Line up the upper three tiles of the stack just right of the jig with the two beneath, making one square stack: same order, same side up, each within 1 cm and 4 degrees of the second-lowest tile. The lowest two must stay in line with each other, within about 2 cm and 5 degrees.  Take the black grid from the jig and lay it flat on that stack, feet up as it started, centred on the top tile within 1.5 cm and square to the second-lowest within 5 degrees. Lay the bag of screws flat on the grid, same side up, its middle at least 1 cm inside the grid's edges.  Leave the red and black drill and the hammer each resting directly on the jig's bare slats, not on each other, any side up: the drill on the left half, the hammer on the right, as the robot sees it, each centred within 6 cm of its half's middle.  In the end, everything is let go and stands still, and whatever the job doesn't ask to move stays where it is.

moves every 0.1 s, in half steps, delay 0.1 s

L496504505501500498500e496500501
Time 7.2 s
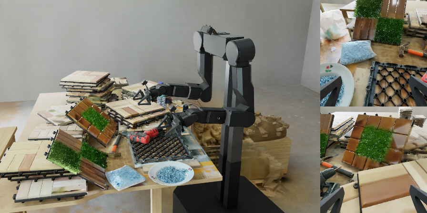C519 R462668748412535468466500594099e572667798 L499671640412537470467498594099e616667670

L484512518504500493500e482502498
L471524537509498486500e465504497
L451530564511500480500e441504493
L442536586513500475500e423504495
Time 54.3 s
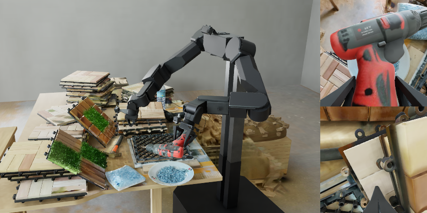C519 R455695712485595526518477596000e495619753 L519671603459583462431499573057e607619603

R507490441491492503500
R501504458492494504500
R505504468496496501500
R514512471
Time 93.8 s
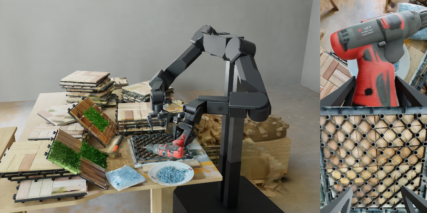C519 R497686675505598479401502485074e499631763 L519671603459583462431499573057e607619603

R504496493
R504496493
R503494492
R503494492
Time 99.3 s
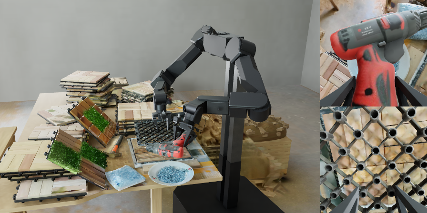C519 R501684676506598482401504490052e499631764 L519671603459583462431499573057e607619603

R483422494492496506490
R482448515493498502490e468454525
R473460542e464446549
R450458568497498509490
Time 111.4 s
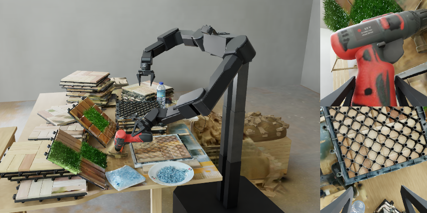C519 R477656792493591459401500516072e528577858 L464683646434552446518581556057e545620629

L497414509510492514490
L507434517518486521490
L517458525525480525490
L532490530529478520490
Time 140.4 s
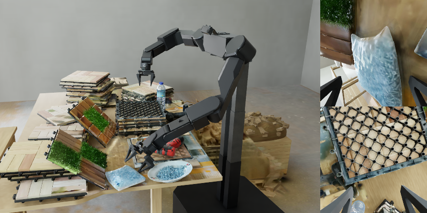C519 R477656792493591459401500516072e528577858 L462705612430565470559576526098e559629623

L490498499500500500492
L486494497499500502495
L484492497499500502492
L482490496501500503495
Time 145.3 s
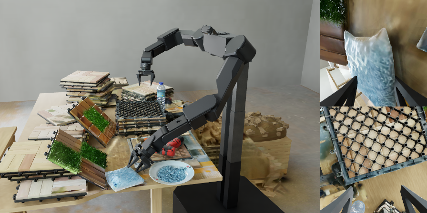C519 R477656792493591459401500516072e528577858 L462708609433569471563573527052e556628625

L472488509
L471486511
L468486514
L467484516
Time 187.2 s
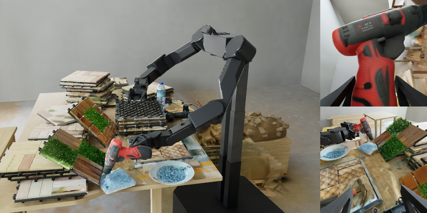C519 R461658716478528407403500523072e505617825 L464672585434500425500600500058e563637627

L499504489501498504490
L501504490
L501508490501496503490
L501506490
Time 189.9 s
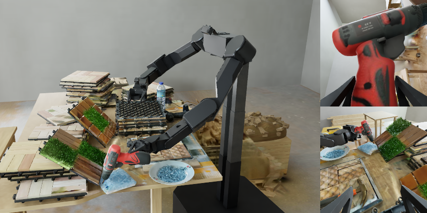C519 R461658716478528407403500523072e505617825 L462677582436503424500600504058e556636632

L513522513502502494490
L511522518502504494490
L513526519501506492490
L519526513501504492490
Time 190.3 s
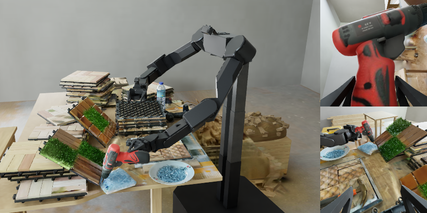C519 R461658716478528407403500523072e505617825 L461677584436505424500600506058e557636632

L523526508499504491490
L523526508499504491490
L525526508499504491490
L523528508498504493490
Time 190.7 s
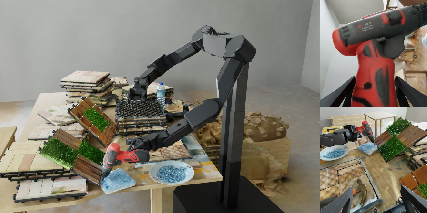C519 R461658716478528407403500523072e505617825 L461676585435506425501600507058e559637631

L521530505498504493490
L522530503499502491490
L523530501497502491490
L520530503497502491490
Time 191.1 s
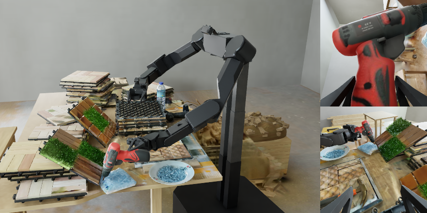C519 R461658716478528407403500523072e505617825 L461676586434506425501600507058e560637630

L520530503498502493490
L518528502498502493490
L517524499498500493490
L515524499498500493490
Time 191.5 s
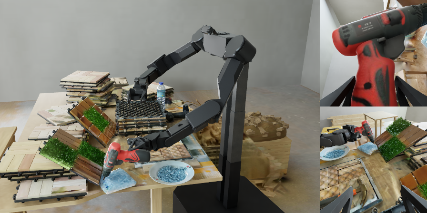C519 R461658716478528407403500523072e505617825 L462676586434505425501600506058e560637630

L513522498500500494490
L511522497500500494490
L511522497
L511520499
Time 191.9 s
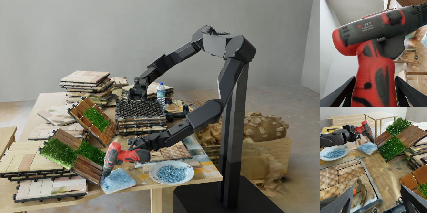C519 R461658716478528407403500523072e505617825 L462676586433505426501600505058e561637630

L511520499
L511518499
L510518501
L509518499
L509518499
L509518499
L509518499
L509518499
L509518499
L509516499
L508518501
L509516499
L509516499
L508516501
L508516501
L509516499
L506516500
L506516500
L507514498
L507516498
L507514498
L507514498
L507514498
L507514498
L507514498
L509514503
L511514506
L512512508504500495490
L512510508
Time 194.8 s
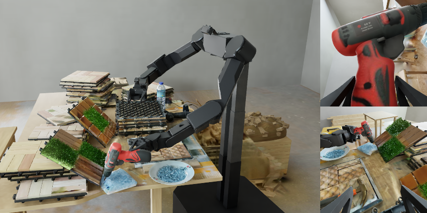C519 R461658716478528407403500523072e505617825 L463677587433506426502600505058e562638629

L511506510
L509506511
L508506515503502497490
L507506517
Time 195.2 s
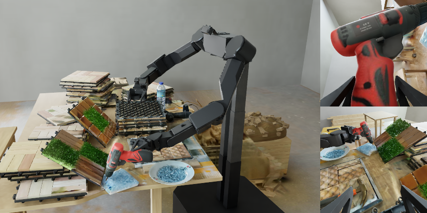C519 R461658716478528407403500523072e505617825 L465677587433507426504600506058e565639628

L506506519
L506508521505502497490
L505506523505504497490
L506508525505504497490
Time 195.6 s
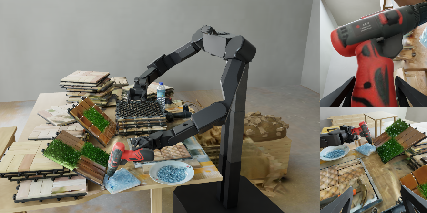C519 R461658716478528407403500523072e505617825 L467677588434508426505600507058e568639627

L504508527505504497490
L503508528507504498490
L500510525506504500490
L497512522504504499490
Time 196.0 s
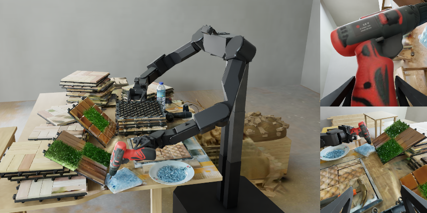C519 R461658716478528407403500523072e505617825 L469677589434510426506600507058e570639625

L496510520
L496510520
L496510520
L494510519
L496510520
L496510520
L496510520
L494510519
L494510519
L496510520
L496510520
L494504517
L493498515
L494492513504504501490
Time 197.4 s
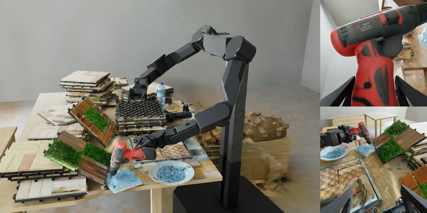C519 R461658716478528407403500523072e505617825 L469676590433510426507600507058e571639625

L492488510
L492482506503502505490
L491476503
L491466501
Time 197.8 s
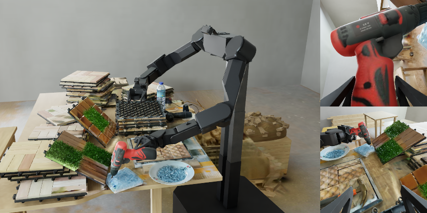C519 R461658716478528407403500523072e505617825 L469677590433511427508599508058e572639624

L492454499503500505490
L491448501504500508490
L489440501503500509490
L487434502503500509490
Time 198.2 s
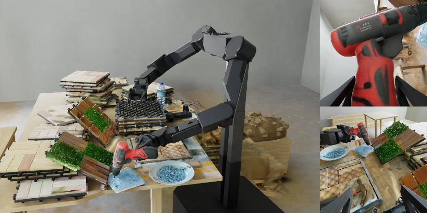C519 R461658716478528407403500523072e505617825 L471676590433515427512599509058e574638622

L482428502503502511490
L482424511504502514490
L480420516503502516490
L476420534502504518490
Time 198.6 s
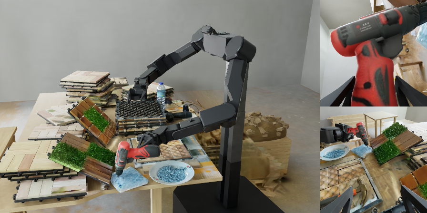C519 R461658716478528407403500523072e505617825 L473675591435519427517598510058e577637620

L471420549502504518490
L467422573504506518490
L464422589506508521490
L458422606508514522490
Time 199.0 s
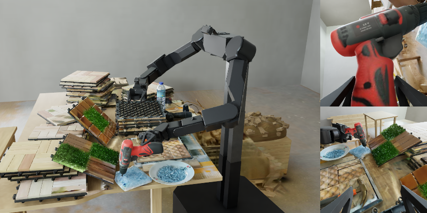C519 R461658716478528407403500523072e505617825 L477674595439521423520597511058e579638620

L454420618508516522490
L454426626508516522490
L453432628508514522490
L451438627508514522490
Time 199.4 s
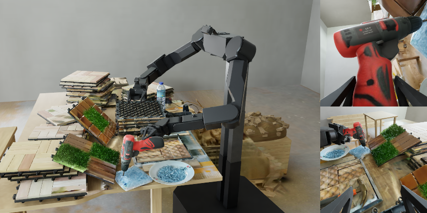C519 R461658716478528407403500523072e505617825 L478672607438521424520597510057e580640622

L450444623508514522490
L454452607508512520490
L456454588508508520490
L455434552505504523490
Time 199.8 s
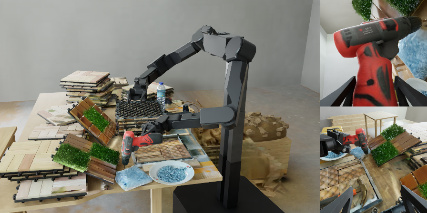C519 R461658716478528407403500523072e505617825 L477676626434523428522597511057e578645627

L452442535505504523490
L451450528506502521490
L451458521504502518490e461494514
L452462518504502518490
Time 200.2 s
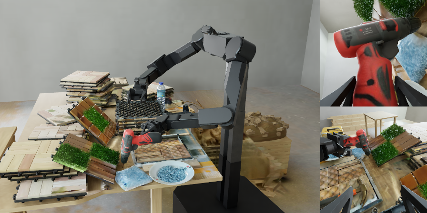C519 R461658716478528407403500523072e505617825 L476677630433521428519598511057e576646630

L453462516503502516490
L457460515504502514490
L458464513504502512490
L458468513504502512490
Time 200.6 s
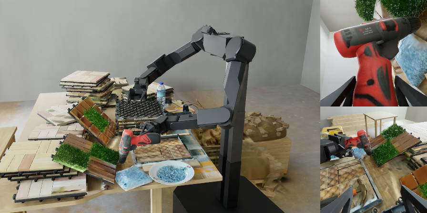C519 R461658716478528407403500523072e505617825 L474678630433519428516598511057e575647632

L458474513503502511490
L461478514503502509490
L463476515504502508490
L466474514504502508490
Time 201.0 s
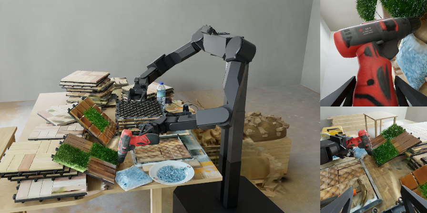C519 R461658716478528407403500523072e505617825 L473678630433518428514598511057e574647633

L468474514504502508490
L468472514504502508490
L468472514504502508490
L468472514504502508490
L468474514504502508490
L470474515504502508490
L470474515504502508490
L468472514504502508490
L468472514504502508490
L468472514504502508490
L468472514504502508490
L500500500500500500490
hold
L497498503
L494498506
L497492508
L499486508503500505490
L501482511504502508490
L503478509504502508490
L501472509504502508490
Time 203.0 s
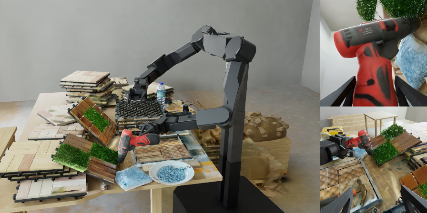C519 R461658716478528407403500523072e505617825 L474678631432518429514598511057e574647633

L499466508503500509490
L494466504503500511490
L491468503503502509490
L487468502503502509490
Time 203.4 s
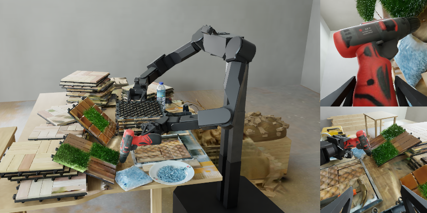C519 R461658716478528407403500523072e505617825 L476679631433518428513598512057e576648632

L487466502503500509490
L487466502501500509490
L485466501501502509490
L485468501503500509490
L487470500501500509490
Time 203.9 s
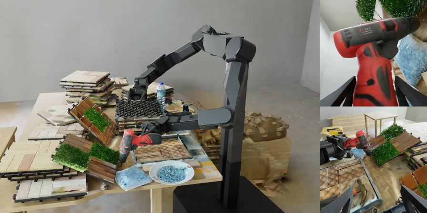C519 R461658716478528407403500523072e505617825 L476678631432518429514598512057e576648632

L487474502502500507490
L487474502502500507490
L487476500500500506490
L488476498500500506490
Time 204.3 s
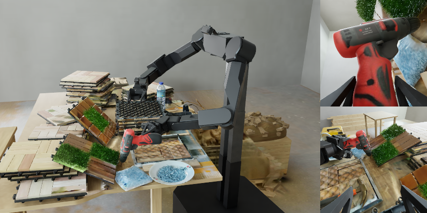C519 R461658716478528407403500523072e505617825 L476678632432519429513598513057e576648632

L488478498500500506490
L489480496
L491484497
L494490498
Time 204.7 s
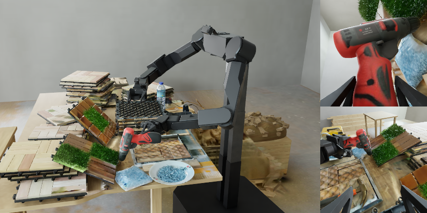C519 R461658716478528407403500523072e505617825 L475676632432518429512598513057e576647632

L498496499
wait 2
L496500501
L490502505
L486506504
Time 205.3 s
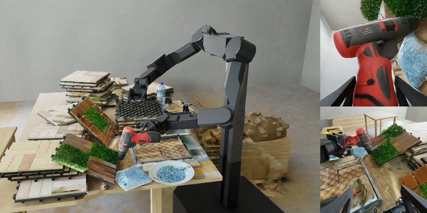C519 R461658716478528407403500523072e505617825 L475675632432517429511599513057e575647632

L484510503
L484512503
L483510501
L481504500
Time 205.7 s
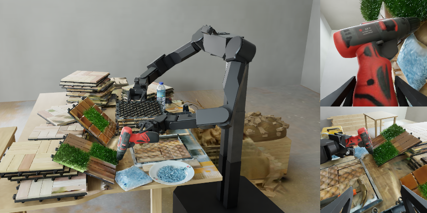C519 R461658716478528407403500523072e505617825 L473676632432517428511599513057e574647633

L479502499
L477498501
L475496500500502500490
L475494500
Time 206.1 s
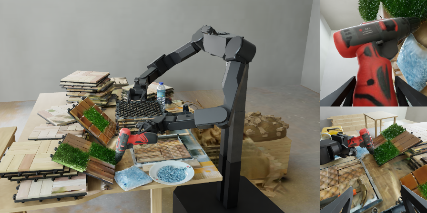C519 R461658716478528407403500523072e505617825 L470677631432517428512599512057e572647634

L476494496
L476496496
L476496496
L476496496
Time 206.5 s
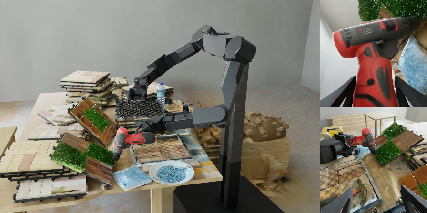C519 R461658716478528407403500523072e505617825 L467676631431517429512599511057e569646635

L476496496501500503490
L477496494
L477496492
L483494494
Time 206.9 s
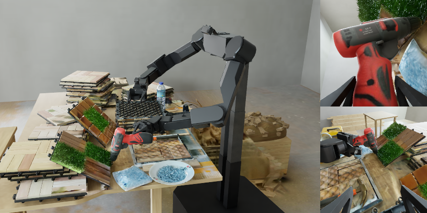C519 R461658716478528407403500523072e505617825 L464676631431516430512599511057e567646636

L489494496
L491494497
L491496497
L491496497
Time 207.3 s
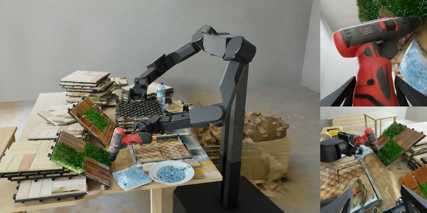C519 R461658716478528407403500523072e505617825 L463676631431516430512599511057e566646636

L494496498
L496496499
L496496501
L497496501
hold
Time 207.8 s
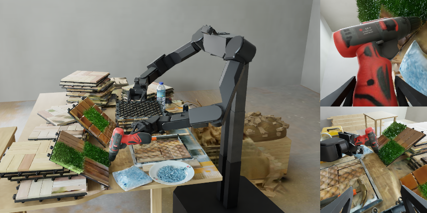C519 R461658716478528407403500523072e505617825 L463676630431516429511599512057e565645636

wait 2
L494498498
L489496494
L486496491
L486496491
L487500489
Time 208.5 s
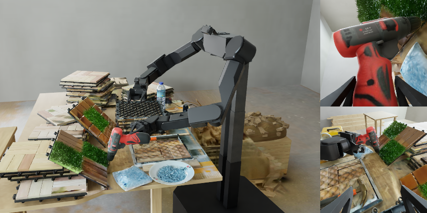C519 R461658716478528407403500523072e505617825 L461676629431516429511599512057e564645636

L487500489
L487500489
L489504490
L497512495
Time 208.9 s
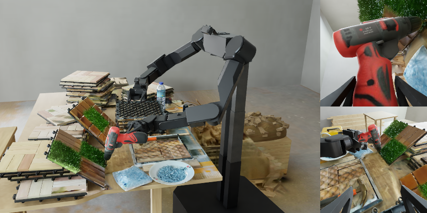C519 R461658716478528407403500523072e505617825 L457673627431515429509599512057e562643637

L509526499500500494490
L515534501501500492490
L515532501501500492490
L516532501501500492490
L515532501501500492490
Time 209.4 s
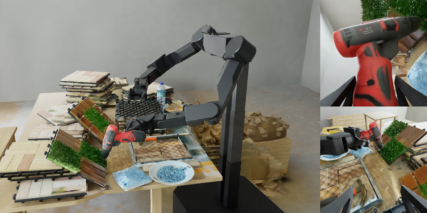C519 R461658716478528407403500523072e505617825 L456671627431514429508599512057e560642637

L515528501500500494490
L515526501500500494490
L510520501
L510518501
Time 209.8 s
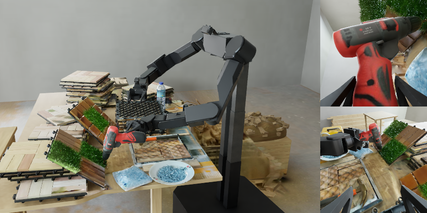C519 R461658716478528407403500523072e505617825 L456673627431515429509599512057e561643637

L510518501
L509518503
L505512504
L506512502
L506510502
L506512502
L503510503
L504510501
L504508501
L504508501
L503508503
L501508503
L502508501
L502508501
L502506501
L502506501
L502506501
L502506501
L502506501
L501506503
L501506503
L497496503
L492486504
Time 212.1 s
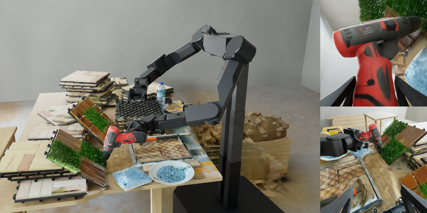C519 R461658716478528407403500523072e505617825 L457673627431515429509599513057e561643637

L492476504
L492466499
L489456501
L488444498501500509490
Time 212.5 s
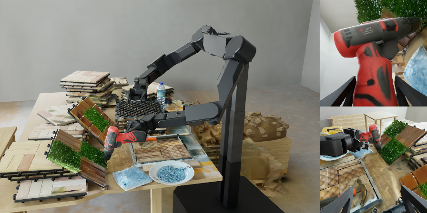C519 R461658716478528407403500523072e505617825 L457674629431519430514598512057e561643636

L485430493500500513490
L475402487500498519490
L472392484500498519490
L469388485499498521490
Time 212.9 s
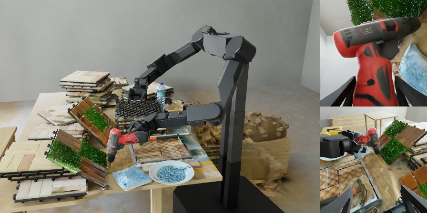C519 R461658716478528407403500523072e505617825 L460676631431523431520597513057e563643635

L468378483499498523490
L464376482499498523490
L464384482500498525490
L464394482500496525490
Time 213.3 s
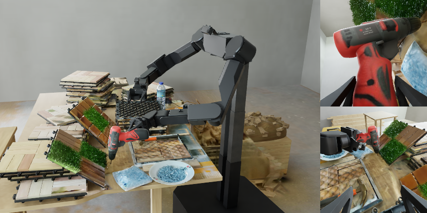C519 R461658716478528407403500523072e505617825 L460672631431524432521597513057e563642634

L468404481499496523490
L469408479499496521490
L469408479499496521490
L467406480499496521490
